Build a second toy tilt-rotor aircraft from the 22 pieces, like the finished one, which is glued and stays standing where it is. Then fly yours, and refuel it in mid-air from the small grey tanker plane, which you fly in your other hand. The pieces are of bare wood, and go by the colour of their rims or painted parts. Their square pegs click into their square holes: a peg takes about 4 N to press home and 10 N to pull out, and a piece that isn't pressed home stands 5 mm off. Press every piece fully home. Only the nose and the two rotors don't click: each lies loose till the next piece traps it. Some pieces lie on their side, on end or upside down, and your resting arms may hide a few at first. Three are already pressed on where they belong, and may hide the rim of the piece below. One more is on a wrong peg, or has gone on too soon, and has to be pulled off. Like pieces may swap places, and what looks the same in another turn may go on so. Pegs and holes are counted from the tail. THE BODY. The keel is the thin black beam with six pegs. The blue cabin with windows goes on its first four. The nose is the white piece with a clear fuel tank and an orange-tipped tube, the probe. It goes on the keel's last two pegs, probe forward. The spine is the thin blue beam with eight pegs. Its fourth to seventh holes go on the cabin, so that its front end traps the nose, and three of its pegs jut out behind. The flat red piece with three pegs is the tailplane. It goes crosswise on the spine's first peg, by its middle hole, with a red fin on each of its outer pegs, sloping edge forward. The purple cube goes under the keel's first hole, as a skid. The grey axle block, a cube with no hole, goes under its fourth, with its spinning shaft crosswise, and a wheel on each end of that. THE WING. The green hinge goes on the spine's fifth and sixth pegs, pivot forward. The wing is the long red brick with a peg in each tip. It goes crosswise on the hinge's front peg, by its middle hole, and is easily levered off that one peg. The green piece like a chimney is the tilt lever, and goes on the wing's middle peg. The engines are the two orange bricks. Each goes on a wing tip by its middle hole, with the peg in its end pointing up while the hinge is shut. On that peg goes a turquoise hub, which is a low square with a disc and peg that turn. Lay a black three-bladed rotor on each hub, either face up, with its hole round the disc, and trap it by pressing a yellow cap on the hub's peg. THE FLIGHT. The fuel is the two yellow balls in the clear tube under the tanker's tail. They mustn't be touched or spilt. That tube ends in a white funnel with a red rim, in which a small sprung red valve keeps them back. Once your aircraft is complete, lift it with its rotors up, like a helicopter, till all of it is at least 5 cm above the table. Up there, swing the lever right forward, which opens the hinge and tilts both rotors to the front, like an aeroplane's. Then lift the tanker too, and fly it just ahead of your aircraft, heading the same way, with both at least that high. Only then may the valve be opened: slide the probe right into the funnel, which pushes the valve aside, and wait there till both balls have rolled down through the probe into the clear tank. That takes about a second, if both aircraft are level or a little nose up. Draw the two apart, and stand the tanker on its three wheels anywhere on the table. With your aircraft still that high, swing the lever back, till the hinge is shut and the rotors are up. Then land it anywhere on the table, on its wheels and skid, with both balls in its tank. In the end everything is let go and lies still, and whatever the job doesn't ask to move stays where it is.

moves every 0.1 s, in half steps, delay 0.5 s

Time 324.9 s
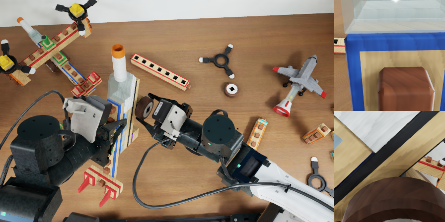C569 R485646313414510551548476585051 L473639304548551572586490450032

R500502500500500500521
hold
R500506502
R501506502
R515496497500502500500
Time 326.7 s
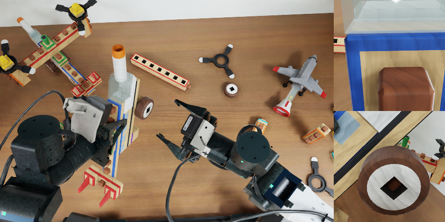C569 R499644305414508551548476584075 L473639304548551572586490450032

R500504502
R500504502
hold
hold
R511494496502502500500
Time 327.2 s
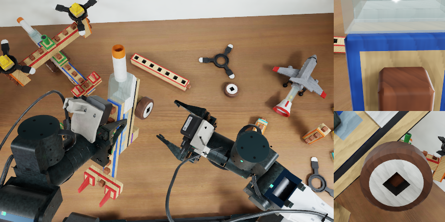C569 R499644305414509551548477585075 L473639304548551572586490450032

R523488491503502503500
R534486504501508502500
R539494519496514499500
R550514549484524490500 L508510502499502504490
R564520568478534489500 L514524503498506508490
R585510577474544490500 L521546515505512524490
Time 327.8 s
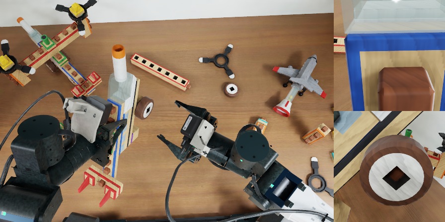C569 R500644304415510551548477584075 L473639304548551572586490450032

R597504576472550489500 L527566525514518538490
R612512567468554488500 L531584534527524560490
R622514559466558488500 L530594540537526579490
R623510543468558488500 L526592539548526593490
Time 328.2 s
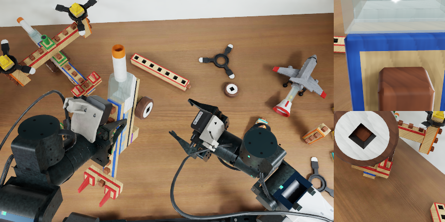C569 R508650309421519558555480581075 L473639305547551572586490450032

R622508531470556489500 L519590540556522604490
R607504515473550492500 L512584529560520613490
R593502505475544492500 L506580520562518619490
R566494501483532494500 L495574503565514624490
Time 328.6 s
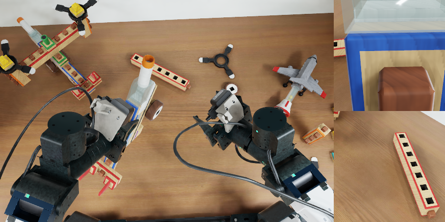C569 R525659319442544569573491568075 L480649308546554571579511440032

R549486501491524494500 L486568490566510629490
R529480515493518494500 L468554478564500628490
R517478531491514494500 L455542471562492628490
R510478572483514494500 L439520469555482614490
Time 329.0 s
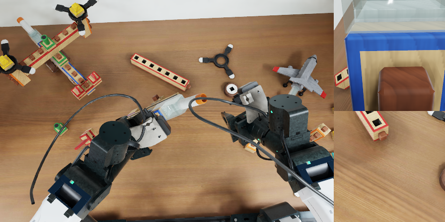C569 R546669320469569566590500543075 L491666312534550579545566439032

R507488602475516492500 L431506471550476602490
R507512629467520490500 L427492479538470581490
R507536635460522488500 L432488484530468565490
R512558630460524488500 L441486490520470546490
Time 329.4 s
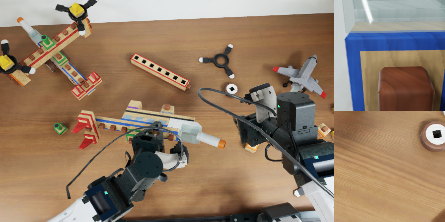C569 R551670319476575561594501535075 L495676309523537590499592462032

R514576624462524487500 L450486494515474532490
R516588605464522485500 L462492495509480523490
R518594590466522486500 L471496493507486516490
R519582568473518485500 L479500493504488511490
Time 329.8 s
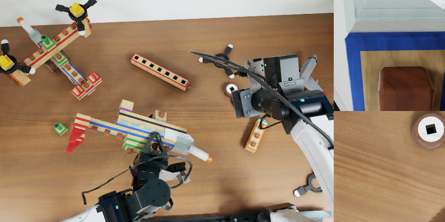C569 R551675334483589543596505528075 L490679304508521598460590484032

R518572554478516487500 L481502493504490509490
R516546537488512489500 L483502494503492507490
R514528528494508490500 L483504494503492507490
R514508520498506491500 L485504494503492505490
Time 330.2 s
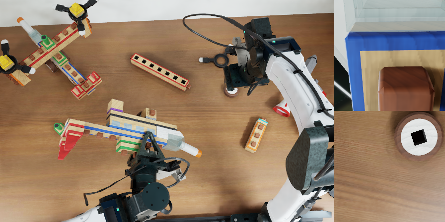C569 R552694353492599513599506515075 L485676305497514599449585486032

R510498517502504492500 L489502495501494504490
R508494516504502493500 L494500499
R508494516506502493500
R507494516506500493500
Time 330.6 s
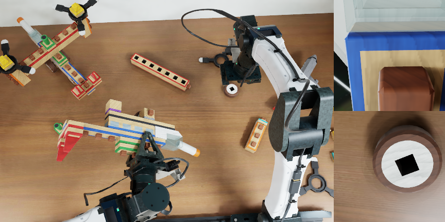C569 R554706357497600499600503508075 L484676304495513599448584486032

R507496514503500495500
R505498512
R502500509
hold
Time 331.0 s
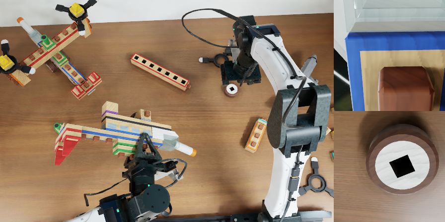C569 R554706357498600498600502506075 L483677304492512599446583485032

hold
hold
hold
hold
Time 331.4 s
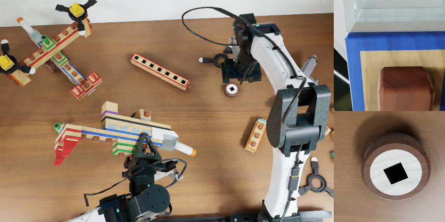C569 R555706359499600500600501506075 L483677304492512599446583485032

R501504496
R502508492496500499500
R503520486494482499500
R503530486494464499500
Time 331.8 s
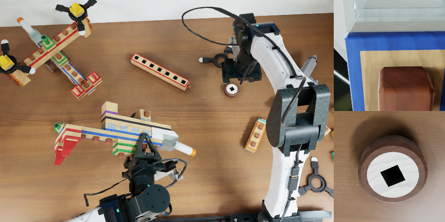C569 R555706360500600500600500506075 L483677304492512599446583485032

R502536484494448499500
R501540486494438499500
R501536486496442499500
R502530490498446500500
R502522490498456500500
R502516492498464500500
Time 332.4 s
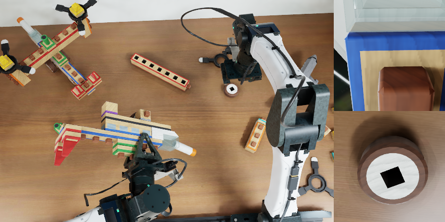C569 R555707360500600500599500517075 L483677304492512599446583485032

R502526484494476499500
R504536476490484500500
R504550474490490500500
R504558476490494500500
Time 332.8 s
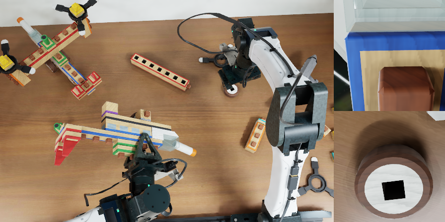C569 R555711360500600501591499541075 L483677304492513599446583485032

R503556480492496500500
R502552482494496501500
R504544484496496501500
R504538484494496501500
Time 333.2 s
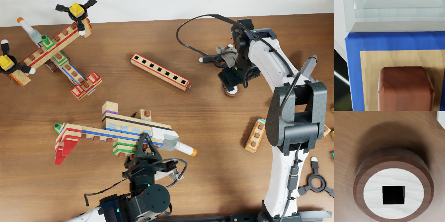C569 R555712360501600501588499548075 L483677304492512599446583485032

R503530488496496501500
R501522494500496500500
R502516492
R503514486
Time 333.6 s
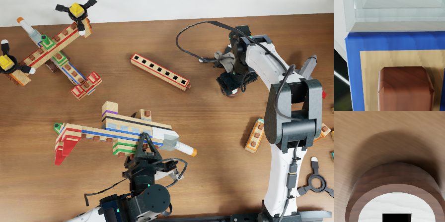C569 R555719360501600500587499549075 L483677304492512599447583485032

R502514484
R502512484
R502512484
R502512484
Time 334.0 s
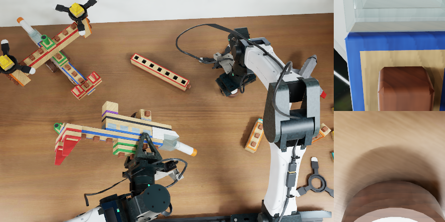C569 R555722361501600502587499550075 L483677304492512599447583485032

R501508488
R501502496
hold
hold
R500498500500502502460
